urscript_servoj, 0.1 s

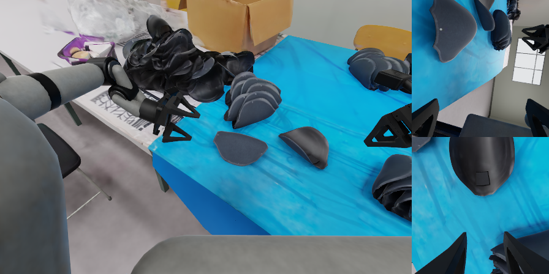R joints -77 99 -73 -125 77 52 -19, 363 -303 166, 29 25 -92, 46 -88 -10, 37. L joints -56 44 -54 -72 82 75 -63, 457 100 111, -22 -93 -29, -6 -28 96, 89. Torso joints 520. Base. Camera 64 59 483, 69 0 -72, 1 -100 0
servoj([-1.3471, 1.7274, -1.2767, -2.1900, 1.3378, 0.9095, -0.3373]) # right
rq_move(149) # right
servoj([-0.9751, 0.7594, -0.9503, -1.2547, 1.4235, 1.3080, -1.1062]) # left
rq_move(2) # left
set_torso([0.520])
set_base([0.000, 0.000, 0.0000])

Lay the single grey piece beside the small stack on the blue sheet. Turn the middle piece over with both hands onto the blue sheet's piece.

rq_move(150) # right
set_base([0.007, -0.007, 0.0141])
